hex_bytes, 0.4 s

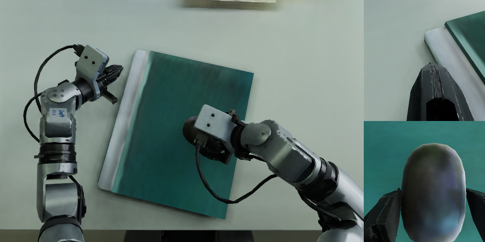R 52 643 109, -52 83 20, 40 3 92, 66. L -148 665 266, 54 55 64, 80 -8 -60, 0. Camera 702, 0 98 21, 100 0 0

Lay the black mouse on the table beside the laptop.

73588C773745805919422800800800800800800FFF
